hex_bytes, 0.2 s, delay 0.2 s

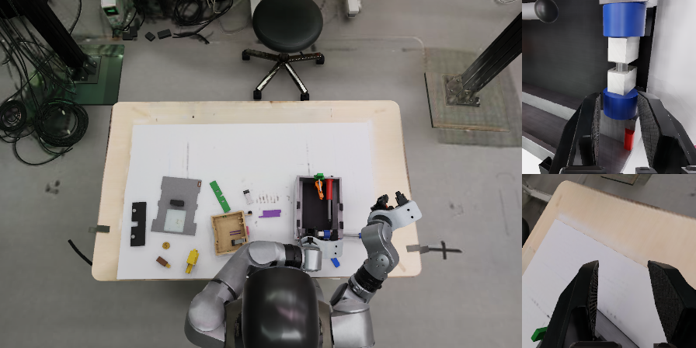R 346 938 226, 45 63 63, 51 40 -76, 34. L 159 1086 160, 15 86 48, -3 49 -87, 25. Camera 1115, 1 95 31, 100 -1 0

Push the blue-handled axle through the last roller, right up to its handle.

8047FD7FB8067FF80496C800800800800800800FEC
